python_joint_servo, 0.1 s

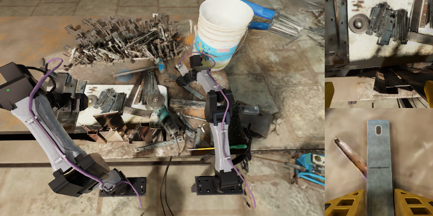R joints 7 153 131 -38 -25 -30, 603 -76 -3, 40 47 -78, 71 -70 -6, 27. L joints 40 89 108 -87 19 37, 276 381 289, 48 -2 -88, -3 -100 0, 93. Camera -41 41 810, 48 -1 -88, -1 -100 0
right.servo_j([0.121, 2.663, 2.286, -0.670, -0.434, -0.530])
right.gripper.move(0.027)
left.servo_j([0.690, 1.557, 1.892, -1.517, 0.323, 0.654])
left.gripper.move(0.093)

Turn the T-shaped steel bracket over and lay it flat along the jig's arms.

right.servo_j([0.121, 2.647, 2.294, -0.672, -0.441, -0.537])
right.gripper.move(0.000)
